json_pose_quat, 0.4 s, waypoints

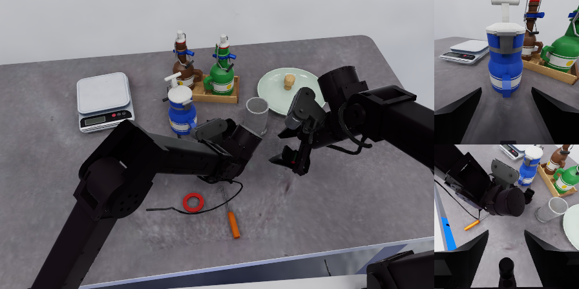R 288 -155 152, 30 56 -77, 89 -46 0, 68. L 445 19 41, 86 42 -30, 44 -90 1, 87. Camera -117 14 717, 60 -6 -80, -10 -100 0
{"right": {"position": [0.288, -0.155, 0.152], "rotation": [0.174, -0.804, -0.489, -0.289], "gripper": 0.068}, "left": {"position": [0.445, 0.019, 0.041], "rotation": [0.132, -0.785, -0.184, -0.576], "gripper": 0.087}}

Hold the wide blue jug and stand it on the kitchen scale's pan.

{"right": {"position": [0.288, -0.155, 0.153], "rotation": [0.175, -0.804, -0.489, -0.290]}, "left": {"position": [0.495, 0.045, 0.035], "rotation": [0.133, -0.788, -0.187, -0.572], "gripper": 0.088}}
